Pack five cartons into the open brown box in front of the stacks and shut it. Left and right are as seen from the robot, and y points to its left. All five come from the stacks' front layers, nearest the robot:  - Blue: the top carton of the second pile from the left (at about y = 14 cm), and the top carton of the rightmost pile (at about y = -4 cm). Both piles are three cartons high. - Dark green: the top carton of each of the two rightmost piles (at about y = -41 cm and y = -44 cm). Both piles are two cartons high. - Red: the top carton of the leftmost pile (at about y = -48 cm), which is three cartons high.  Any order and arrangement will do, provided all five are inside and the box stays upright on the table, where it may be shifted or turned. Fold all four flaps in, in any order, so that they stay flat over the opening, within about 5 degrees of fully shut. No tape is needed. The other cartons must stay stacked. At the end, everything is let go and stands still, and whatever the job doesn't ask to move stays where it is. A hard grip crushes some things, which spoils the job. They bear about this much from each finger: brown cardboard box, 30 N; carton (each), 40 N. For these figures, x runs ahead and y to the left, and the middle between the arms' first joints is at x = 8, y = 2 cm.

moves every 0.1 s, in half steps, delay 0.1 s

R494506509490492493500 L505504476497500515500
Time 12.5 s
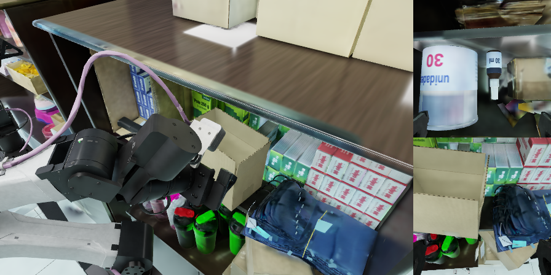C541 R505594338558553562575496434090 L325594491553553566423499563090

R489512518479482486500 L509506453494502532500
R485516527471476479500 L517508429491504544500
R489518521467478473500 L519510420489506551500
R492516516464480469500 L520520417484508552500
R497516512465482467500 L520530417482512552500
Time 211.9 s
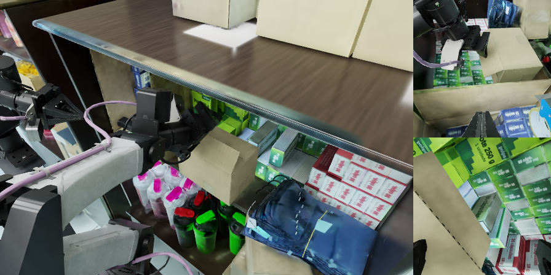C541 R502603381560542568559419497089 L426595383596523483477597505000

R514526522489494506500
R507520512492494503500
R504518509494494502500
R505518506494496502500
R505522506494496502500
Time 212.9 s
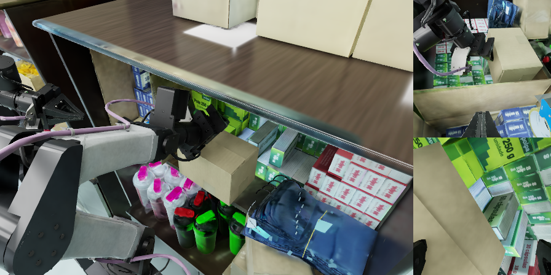C541 R506610385556550566565424503089 L426595383596523483477597505000

R502512499
R502510499
R502510499
R502510499
R500510497
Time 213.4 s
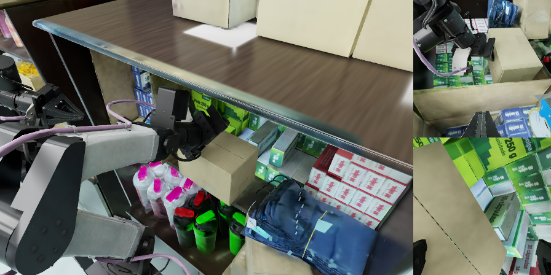C541 R506611385556551566565424504089 L426595383596523483477597505000

R500510497
R499510496
R499510496
R499510496
R499510496
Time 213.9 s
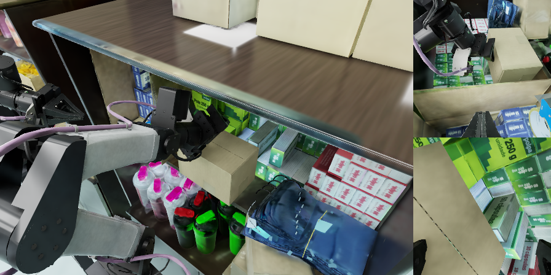C541 R506611386556550566564423505089 L426595383596523483477597505000

R499510496
R499510496
R499510496
R499508496
R491482484506502498500
R482454473515502493500
R467450450522506499500
R457448437526510505500
R463466448522510509500
R465482444518514514500
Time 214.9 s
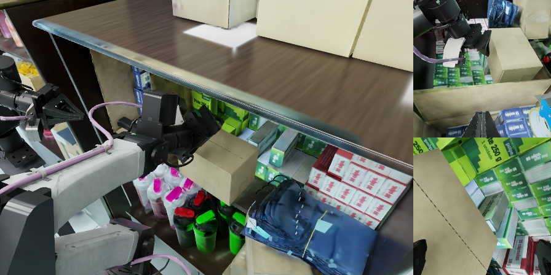C541 R501604378557543570563422496089 L426595383596523483477597505000

R468492444515514516500
R468494441515514516500
R482488456514514512500
R487494463510514513500
R487496467508512511500
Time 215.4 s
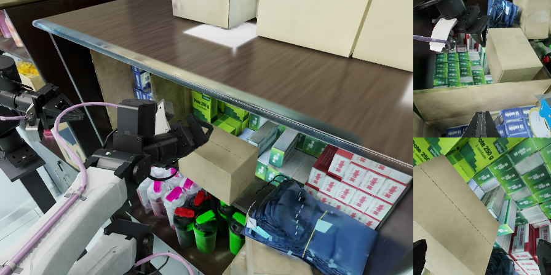C541 R495601369558539572567427486089 L426595383596523483477597505000

R485494467510510510500
R487488470512510509500
R491488474510510507500
R493488478510510507500
R494488479509510506500
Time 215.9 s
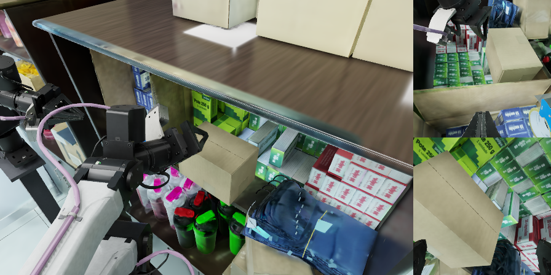C541 R492602365558540571570431483089 L426595383596523483477597505000

R493482478512508506500
R494482479512508506500
R499480486511508504500
R503480490511508502500
R502478493511506502500
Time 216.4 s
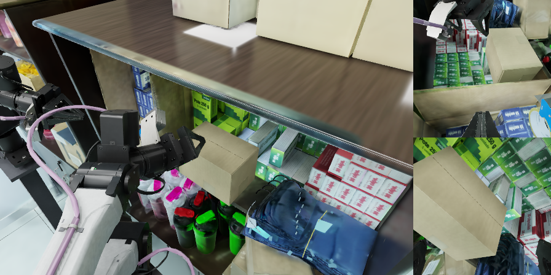C541 R490602362558541570571432481089 L426595383596523483477597505000

R502478496511504502500
R500478497511504502500
R502480499508502501500
R500482500507502500500
R500484500
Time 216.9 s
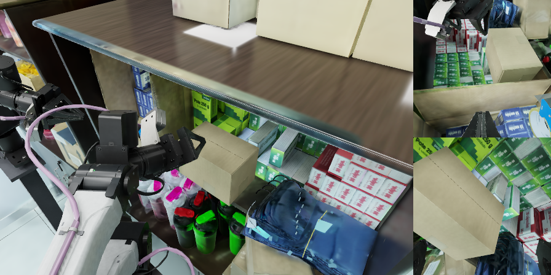C541 R490602361559540570571433478089 L426595383596523483477597505000

R500486500
R501490502
R501494502
hold
hold
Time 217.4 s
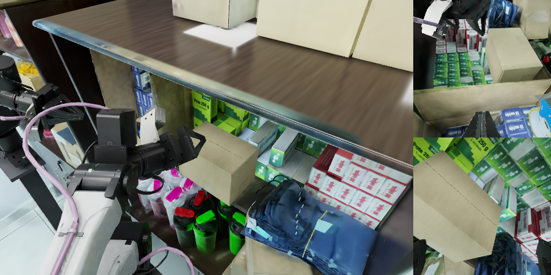C541 R490600361560538570571434476089 L426595383596523483477597505000

L500500500500500500540
L500500500500500500540
L500500500500500500540
L500500500500500500540
L500500500500500500540
L500500500500500500523
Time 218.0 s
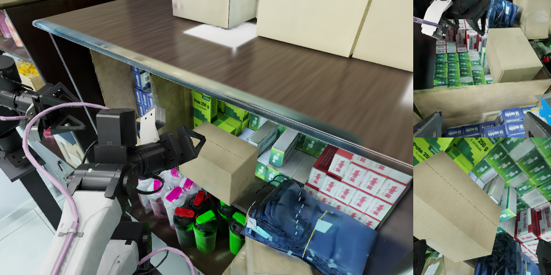C541 R490600361560538571571434476089 L426595383596523483477597505074

L500500500500500500507
hold
hold
hold
hold
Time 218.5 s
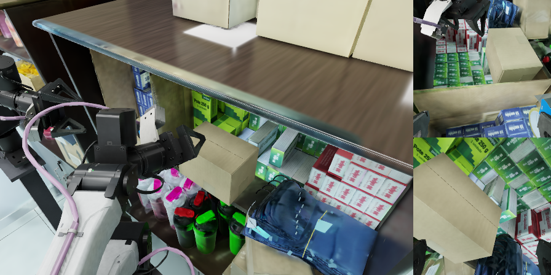C541 R490600361559538571571434476089 L426595383596523483477597505089

hold
hold
hold
hold
hold
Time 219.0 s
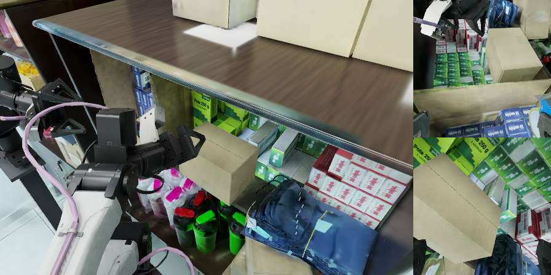C541 R490600361559538571571434476089 L426595383596523483477597505089

hold
hold
hold
hold
hold
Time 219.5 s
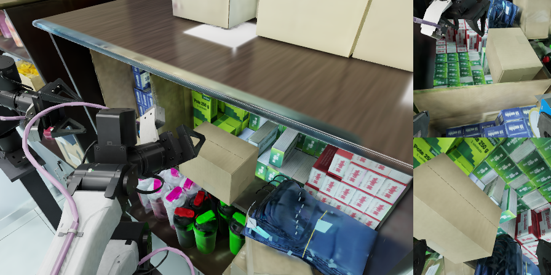C541 R490600361559538571571434476089 L426595383596523483477597505089

done
